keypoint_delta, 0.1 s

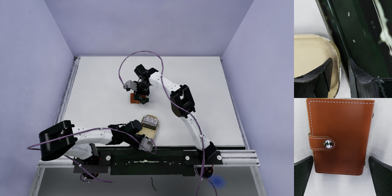R -24 934 552, -39 92 -5, -5 4 100, 86. L -12 928 228, 68 71 -17, -35 11 -93, 24. Camera 953, 1 86 50, 100 -1 0

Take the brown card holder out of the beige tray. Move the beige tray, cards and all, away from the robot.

R497501500497500503495496503 L501502501502498505498500497
